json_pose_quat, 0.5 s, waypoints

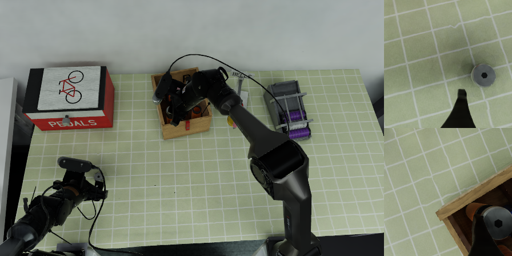R 418 1 125, 15 39 -91, 93 -36 0, 29. L 219 243 65, 48 -12 -87, -24 -97 0, 56. Camera -1 -7 909, 41 -6 -91, -5 -100 4
{"right": {"position": [0.418, 0.001, 0.125], "rotation": [0.124, -0.804, -0.554, -0.176], "gripper": 0.029}, "left": {"position": [0.219, 0.243, 0.065], "rotation": [0.032, 0.959, -0.119, 0.257], "gripper": 0.056}}

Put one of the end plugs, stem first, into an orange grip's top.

{"right": {"position": [0.419, 0.001, 0.113], "rotation": [0.120, -0.806, -0.551, -0.180], "gripper": 0.018}, "left": {"position": [0.219, 0.242, 0.066], "rotation": [0.032, 0.959, -0.118, 0.257]}}
